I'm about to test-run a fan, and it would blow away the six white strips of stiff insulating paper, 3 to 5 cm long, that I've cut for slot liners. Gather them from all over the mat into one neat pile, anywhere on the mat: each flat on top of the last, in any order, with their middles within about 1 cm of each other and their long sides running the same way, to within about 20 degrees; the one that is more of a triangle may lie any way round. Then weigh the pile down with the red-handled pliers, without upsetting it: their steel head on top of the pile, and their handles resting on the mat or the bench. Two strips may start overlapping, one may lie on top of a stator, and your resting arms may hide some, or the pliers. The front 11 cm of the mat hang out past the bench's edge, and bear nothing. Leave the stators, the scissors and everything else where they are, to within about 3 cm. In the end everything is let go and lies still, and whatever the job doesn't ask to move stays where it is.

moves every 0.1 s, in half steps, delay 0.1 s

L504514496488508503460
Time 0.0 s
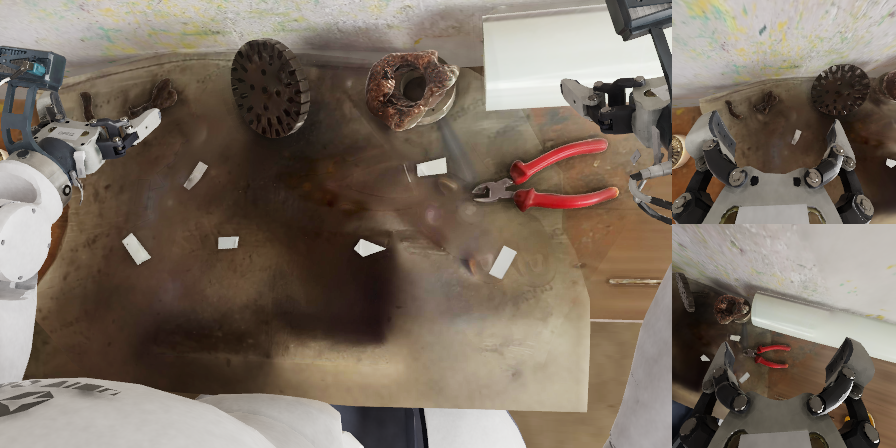C571 R535654323481560578597501524126e518648209 L392673334517557580598501479126e375637207

L507526489476514506460
L509540487473518508460
L515552483473518508460
L515564479473518510460
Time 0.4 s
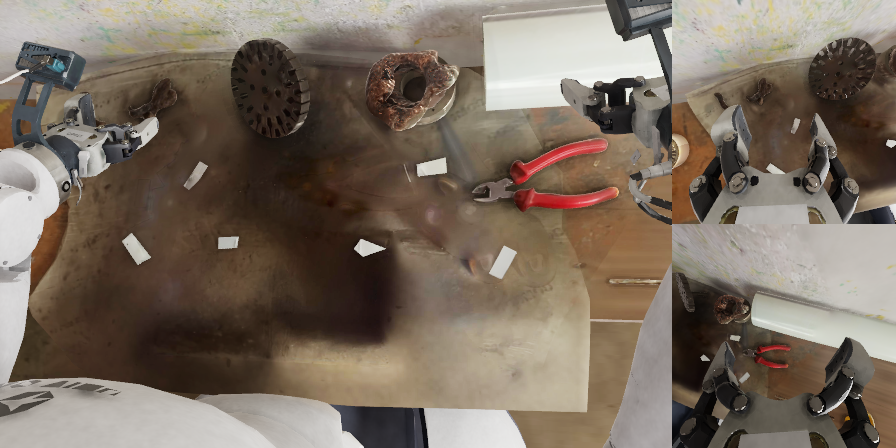C571 R535654323481560578597501524126e518648209 L394681330522572566595500468069e372637212

L516566479473518510464
L516566477473518512480
L516564479473518512492
L511538489484512507500
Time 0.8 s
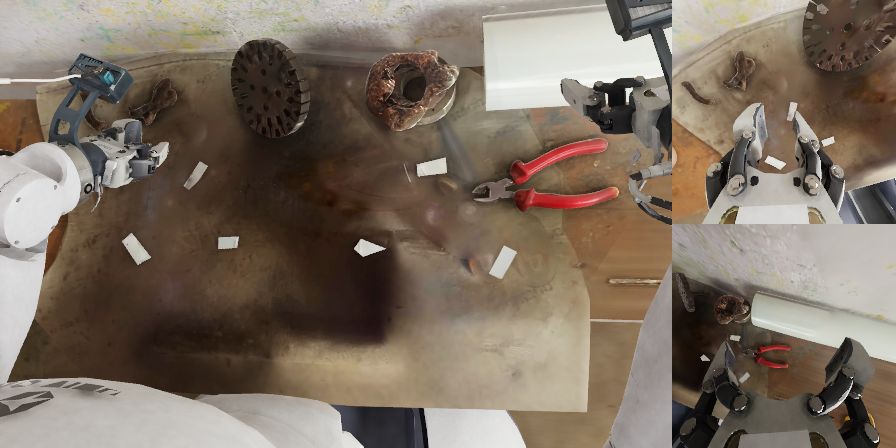C571 R535654323481560578597501524126e518648209 L397695325523585547590500456034e371637218

L507532491486510507500
L507538487485512509500
L509540489485512509500
L506526494490506507500
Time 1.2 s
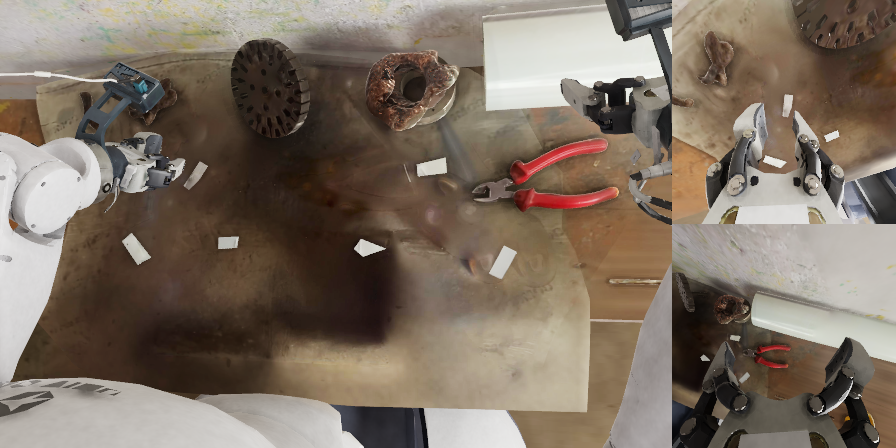C571 R535654323481560578597501524126e518648209 L399702323522591536586500450034e371637223

L504520496492506505500
L504522496490506505500
L504520498492506505500
L506516500494506504500
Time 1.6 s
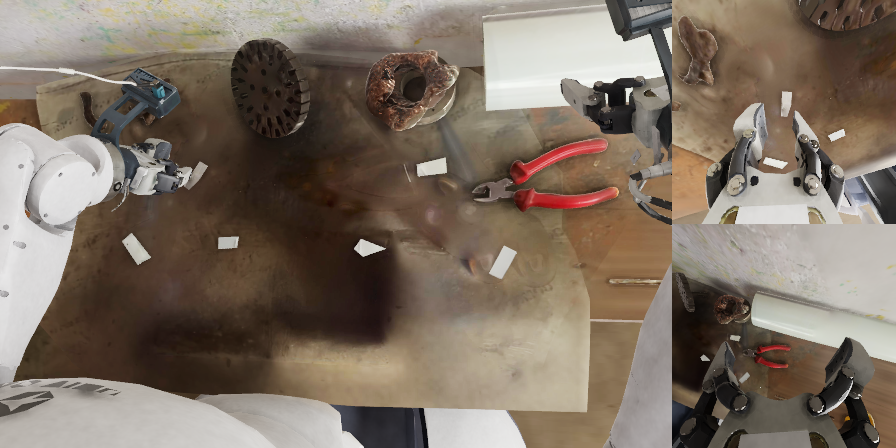C571 R535654323481560578597501524126e518648209 L399706322520593530584500446034e372637227

L504514498494504504500
L504514498494504502500
L504514498494504502500
L504512500494504502500
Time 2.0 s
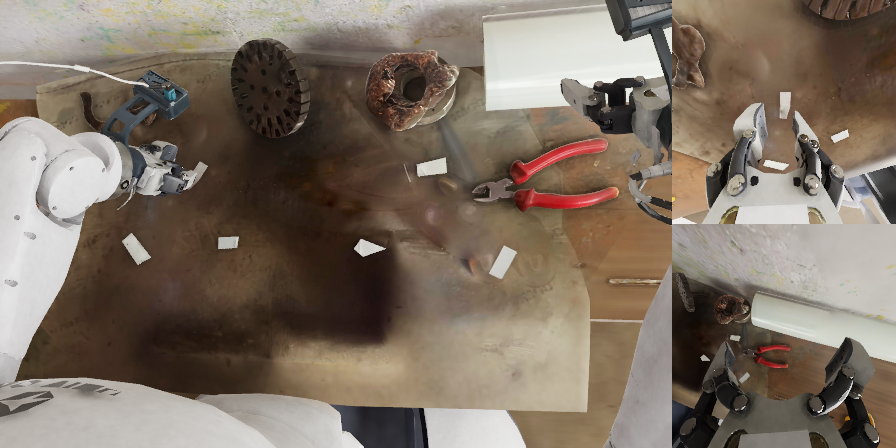C571 R535654323481560578597501524126e518648209 L399709321518595526583500444034e372636230

L504506500
hold
hold
hold
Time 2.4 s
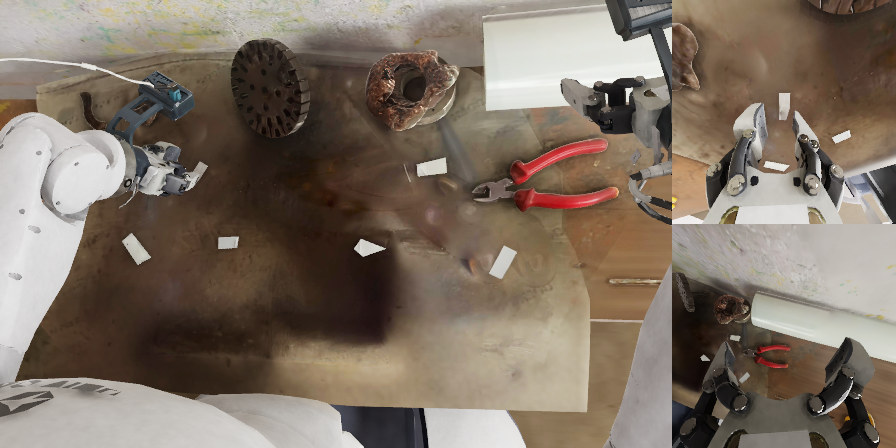C571 R535654323481560578597501524126e518648209 L399709322518595525582499443034e373636231

L506504500
L508510497
L508508499
L506508498
L508510499
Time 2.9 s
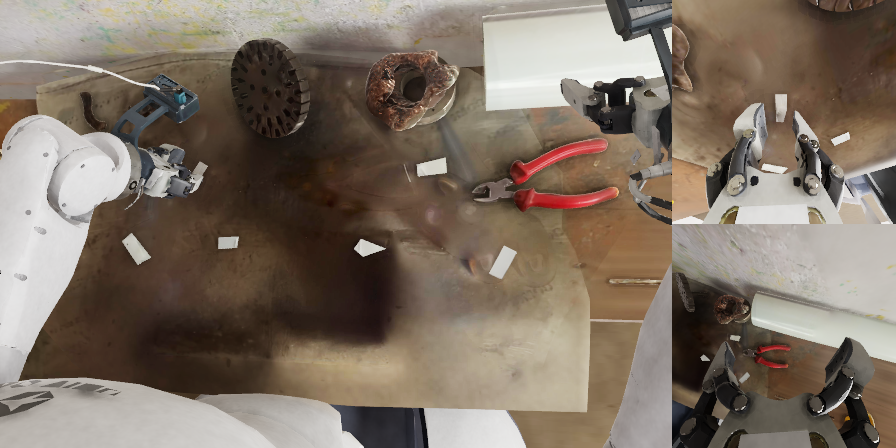C571 R535654323481560578597501524126e518648209 L400711321518595525582499443034e373636231

L506508500
L504506500
L500504502
L500506500
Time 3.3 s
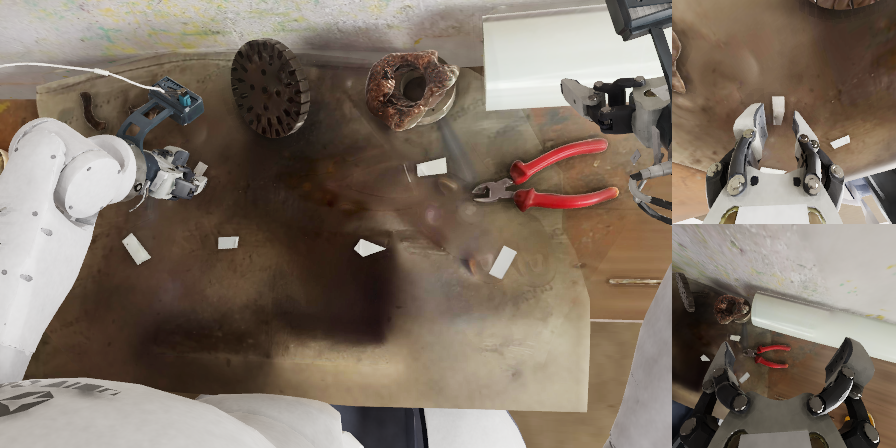C571 R535654323481560578597501524126e518648209 L401713321518595524582499443034e374636231

L500506502
L500500500
L500500500
hold
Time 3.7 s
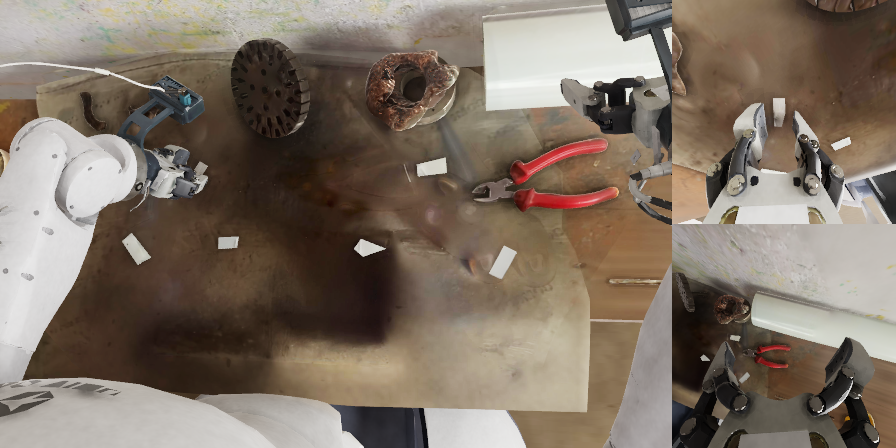C571 R535654323481560578597501524126e518648209 L401713321518595525582499443034e374636231

hold
hold
L500502500500500500495
L500504500500500500495
L500504500500500500490
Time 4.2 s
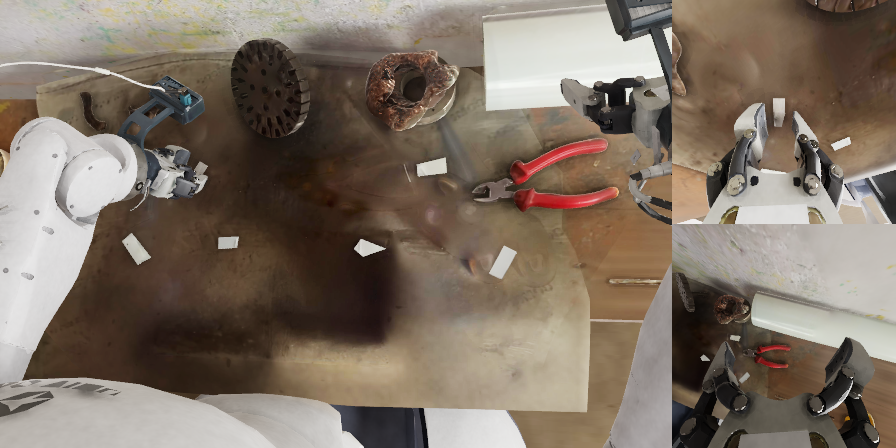C571 R535654323481560578597501524126e518648209 L401713322518595525582499443031e374636231

L500504498500500500490
L498504496500500500490
L498504496500500500490
L498504496500500500490
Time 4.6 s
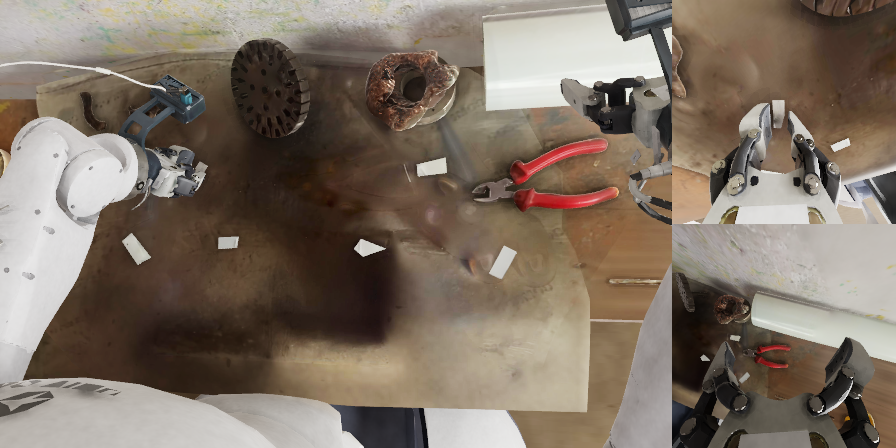C571 R535654323481560578597501524126e518648209 L402713322519595525582499443017e374636232

L496504496498500502491
L496504496498500502493
L496504498500500500493
L496504498500500500495
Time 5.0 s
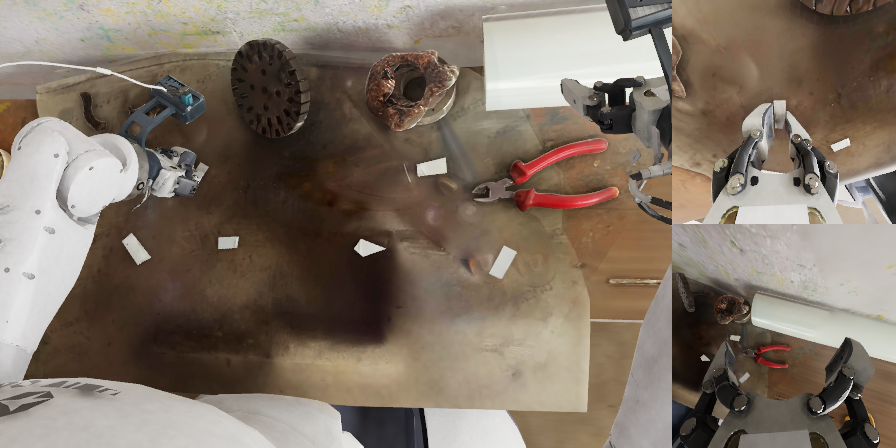C571 R535654323481560578597501524126e518648209 L402713322519595525582499443013e374636232

L496504496498500500505
L496504496
L496504496
L496504496
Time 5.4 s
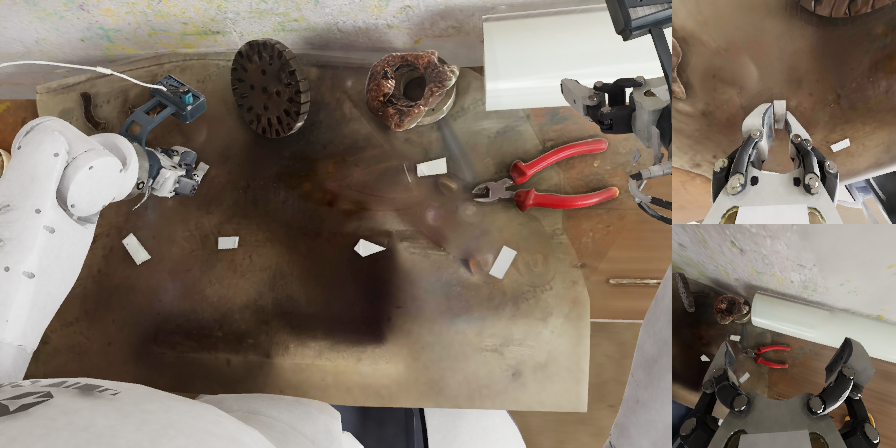C571 R535654323481560578597501524126e518648209 L402713322519595525582499443013e374636232

L496504496
L496488494
L498474494
L523460492502514500500
L545456485502532500500
L563472477502538500500
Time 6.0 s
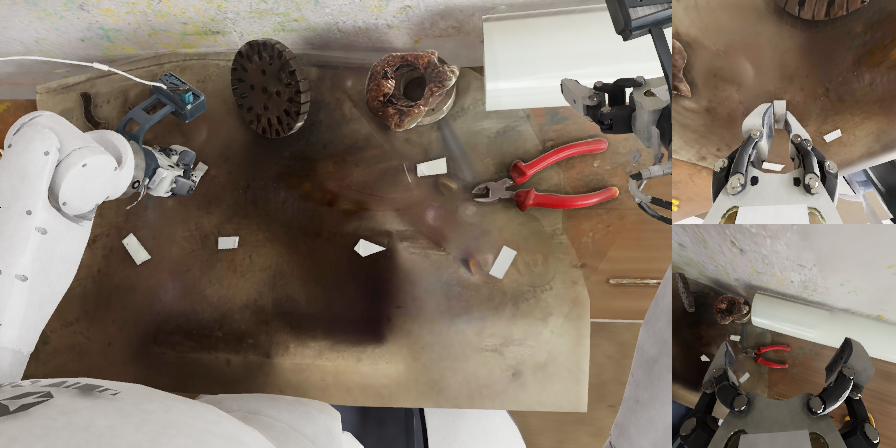C571 R535654323481560578597501524126e518648209 L406706319521595522575498434013e374636231

L565488477502536502500
L547496483500524502500
L551494484500524500500
L561496480502530500500
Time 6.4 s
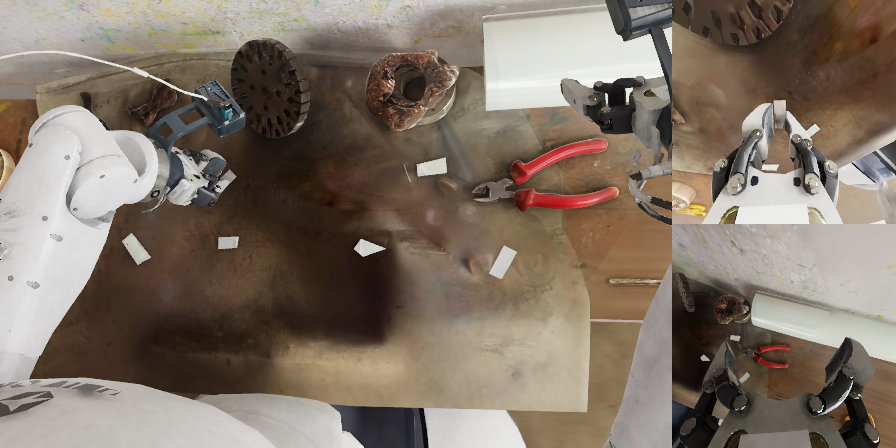C571 R535654323481560578597501524126e518648209 L416705315524595517560499420013e375636231

L551498484502524500500
L551498482500524500500
L561498480500530500500
L551498482500524500500e495494520
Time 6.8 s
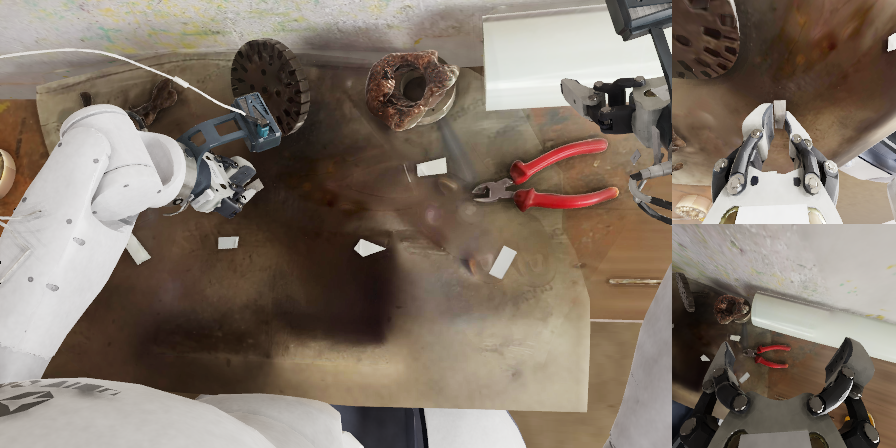C571 R535654323481560578597501524126e518648209 L428705311528595512543499410013e376636234

L551498482502524500500e492492525
L555500480502532502500
L547500483500526500500
L547498485500524500500
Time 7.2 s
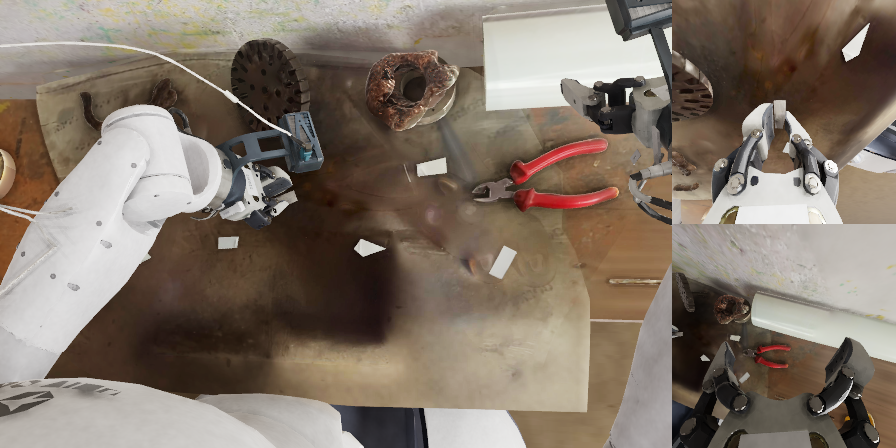C571 R535654323481560578597501524126e518648209 L438705307530595508526499404013e377635238

L549500482500524500500e502490532
L553498482500524498500e499488536
L522500492502514502500
L518502495502512502500
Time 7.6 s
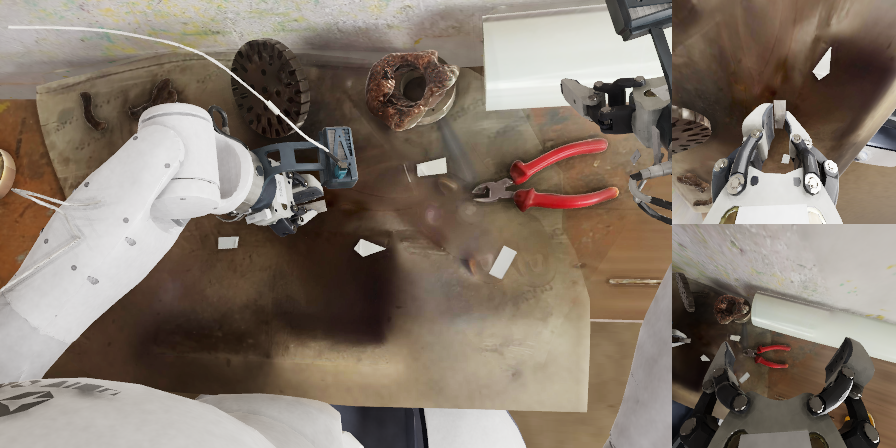C571 R535654323481560578597501524126e518648209 L447705304531595503512499401013e378633243

L522502492500512500500
L525498492500512500500e496488528
L520498495500510500500e490486529
L510500497502510502500
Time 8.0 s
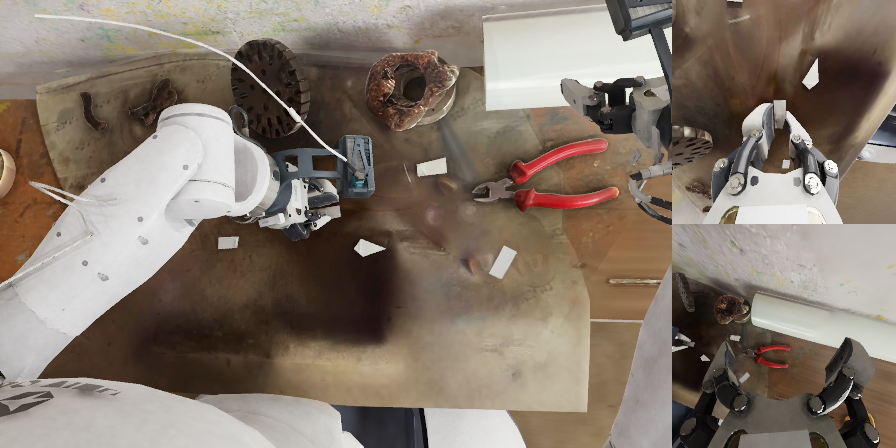C571 R535654323481560578597501524126e518648209 L451705302531595501505499400013e379632246

L510502495500508502500
L512502495500508500500
L514500497500508500500e496488522
L512500497e492486525
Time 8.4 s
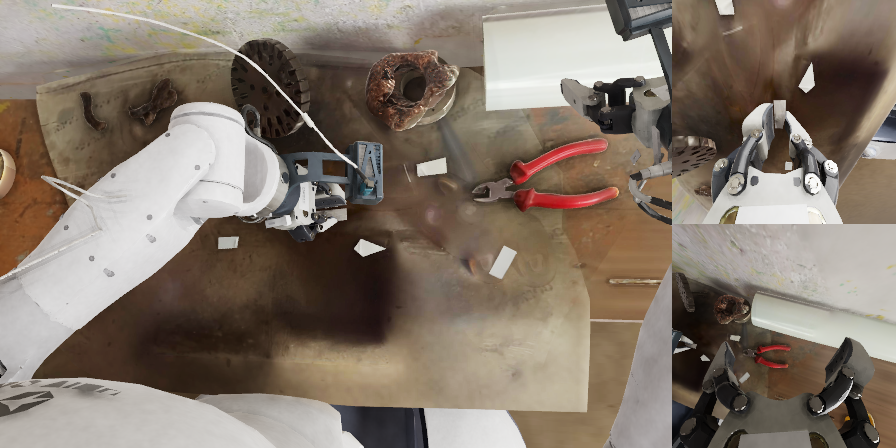C571 R535654323481560578597501524126e518648209 L454705301531595499499499400013e379631249

hold
hold
hold
hold
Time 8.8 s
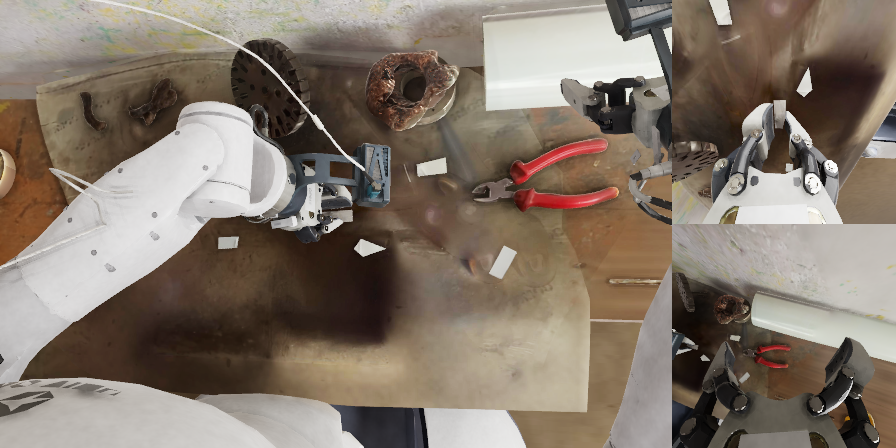C571 R535654323481560578597501524126e518648209 L454705301530595499498499400013e378630251

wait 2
L515502481
L528506468
L528504468
L522508474
L518514479
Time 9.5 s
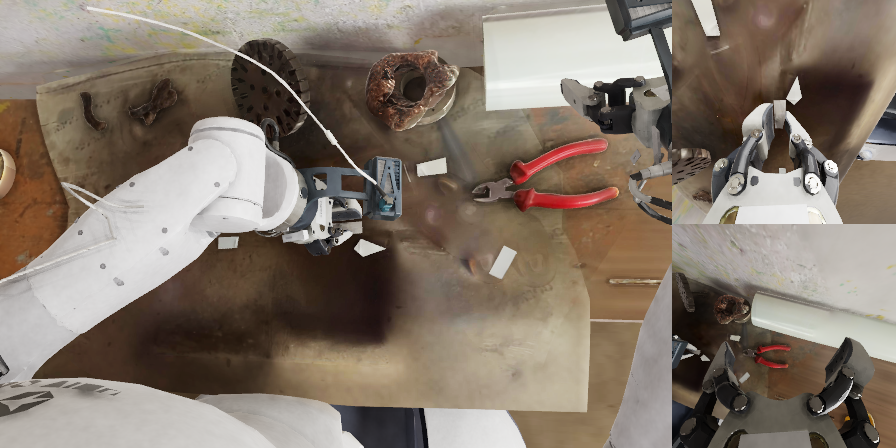C571 R535654323481560578597501524126e518648209 L458706297530595499499500400013e380631249

L520516476e504500502
L517514481e502498504
L511510487
L509508489
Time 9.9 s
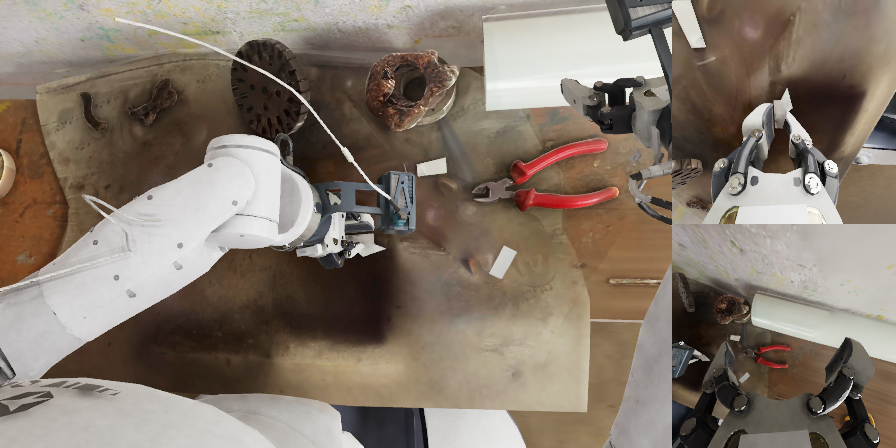C571 R535654323481560578597501524126e518648209 L461709293530595499499499400013e381631249

L509506489
L505510492
L504514496
L504512498
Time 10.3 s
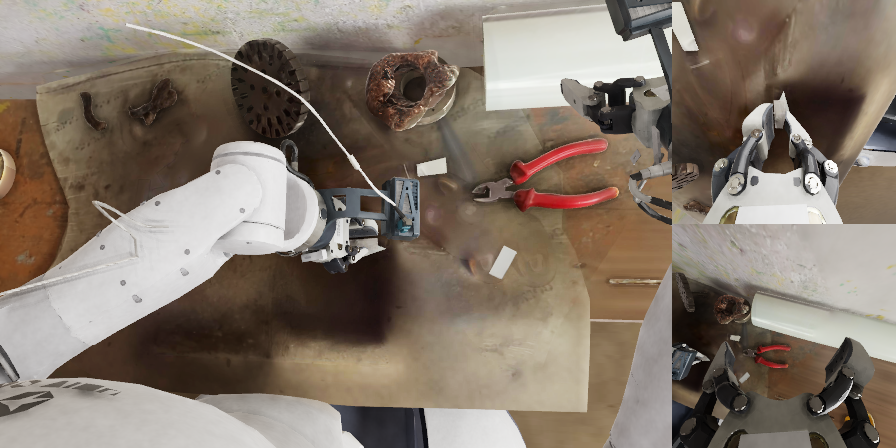C571 R535654323481560578597501524126e518648209 L462711292530595499498500400013e381631249

L502506498
hold
hold
hold
L502498500502502500525
